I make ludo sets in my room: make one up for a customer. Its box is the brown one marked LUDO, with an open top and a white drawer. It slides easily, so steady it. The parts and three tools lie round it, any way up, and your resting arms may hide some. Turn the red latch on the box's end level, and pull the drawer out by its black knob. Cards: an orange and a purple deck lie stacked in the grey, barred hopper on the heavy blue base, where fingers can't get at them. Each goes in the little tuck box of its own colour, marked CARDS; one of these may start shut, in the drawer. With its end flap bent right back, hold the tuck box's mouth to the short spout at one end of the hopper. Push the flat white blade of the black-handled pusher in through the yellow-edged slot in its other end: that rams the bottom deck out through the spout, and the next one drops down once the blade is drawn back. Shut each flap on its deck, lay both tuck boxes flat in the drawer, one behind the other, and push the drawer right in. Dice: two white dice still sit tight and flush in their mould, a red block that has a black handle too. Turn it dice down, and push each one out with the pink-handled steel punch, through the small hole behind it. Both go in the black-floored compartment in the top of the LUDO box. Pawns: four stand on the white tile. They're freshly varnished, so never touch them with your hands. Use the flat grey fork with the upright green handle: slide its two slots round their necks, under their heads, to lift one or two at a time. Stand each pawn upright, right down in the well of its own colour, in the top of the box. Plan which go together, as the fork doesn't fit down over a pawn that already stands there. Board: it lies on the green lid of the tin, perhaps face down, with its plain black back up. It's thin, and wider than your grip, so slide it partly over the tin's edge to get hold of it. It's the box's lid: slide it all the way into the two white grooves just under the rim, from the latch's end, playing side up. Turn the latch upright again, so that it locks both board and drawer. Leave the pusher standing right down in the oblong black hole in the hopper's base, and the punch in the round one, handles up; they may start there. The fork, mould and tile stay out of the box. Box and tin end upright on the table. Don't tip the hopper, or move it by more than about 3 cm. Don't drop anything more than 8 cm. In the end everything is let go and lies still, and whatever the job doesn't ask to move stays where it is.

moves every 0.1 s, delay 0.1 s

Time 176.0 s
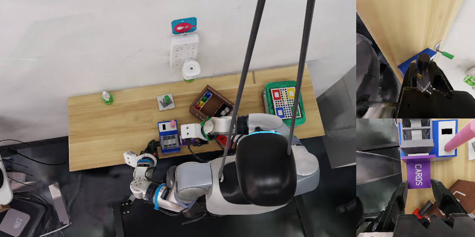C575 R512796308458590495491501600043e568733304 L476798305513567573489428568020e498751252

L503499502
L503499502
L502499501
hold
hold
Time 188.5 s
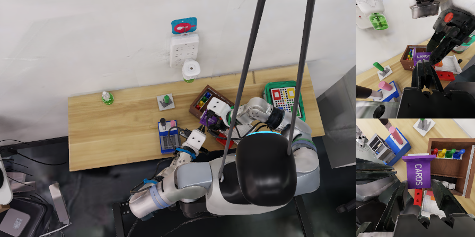C575 R529781320451587510550518585042e588736302 L521773316547529583586508449000e474737251

L506504511
L506505511
L503504510
L500503509
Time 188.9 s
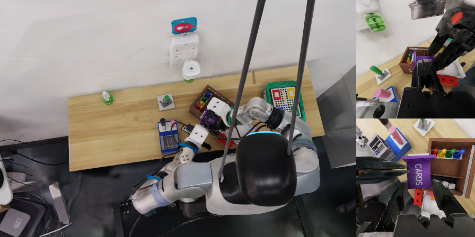C575 R529781320451587510550518585042e588736302 L523774320547529584586508449000e475739253

L495502507
L493501507
L490499507
L490498507
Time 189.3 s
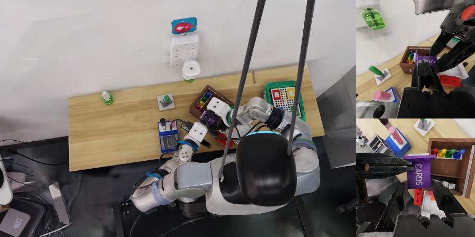C575 R529781320451587510550518585042e588736302 L522775321547530583586507449000e475739255

L489498507
L488499509
L486500510
L487501509
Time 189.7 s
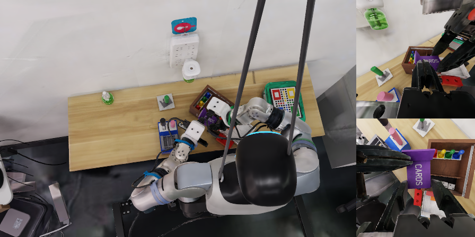C575 R529781320451587511550518585042e588736302 L519774323548530582585506448000e474739255

L487502508
L488503507
L490506506
L492508505
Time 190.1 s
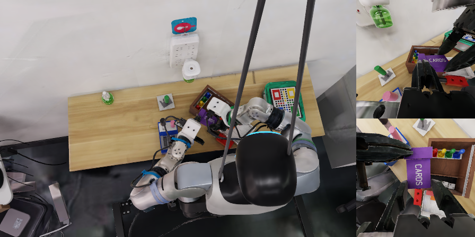C575 R530781320452587510550518585042e588736302 L516775324548529583585506448000e474739256

L494510503
L496511500
L500509499
L503508497
